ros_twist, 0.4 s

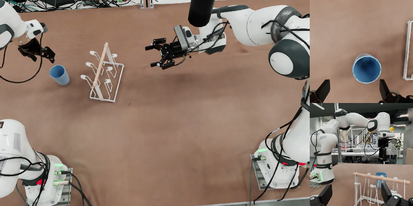R 427 27 255, -20 98 -1, 98 20 -1, 88. L 491 521 185, -1 -7 -100, -23 -97 7, 89. Camera -184 28 1153, 39 -2 -92, -7 -100 -1

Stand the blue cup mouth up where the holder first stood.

right_twist: {linear: {x: 0.000, y: 0.000, z: 0.000}, angular: {x: 0.00, y: 0.00, z: 0.00}}
right_gripper: {position: 0.089}
left_twist: {linear: {x: -0.001, y: 0.001, z: 0.001}, angular: {x: 0.00, y: -0.01, z: 0.00}}
left_gripper: {position: 0.089}
